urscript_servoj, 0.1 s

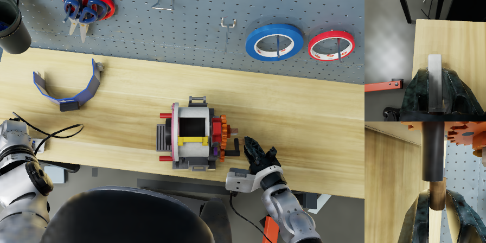R joints -2 -41 26 11 -51 -11 -10, 249 -149 73, 76 45 -47, 49 7 87, 15. L joints -35 32 44 73 -46 2 38, 175 436 20, -5 57 -82, 100 7 -1, 13. Camera 105 -19 811, 23 3 -97, 14 -99 0
servoj([-0.0385, -0.7141, 0.4620, 0.1835, -0.8951, -0.1973, -0.1755]) # right
rq_move(207) # right
servoj([-0.6179, 0.5535, 0.7609, 1.2693, -0.8085, 0.0313, 0.6568]) # left
rq_move(215) # left

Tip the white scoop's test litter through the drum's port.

rq_move(228) # right
servoj([-0.6162, 0.5520, 0.7609, 1.2654, -0.8085, 0.0320, 0.6568]) # left
rq_move(255) # left
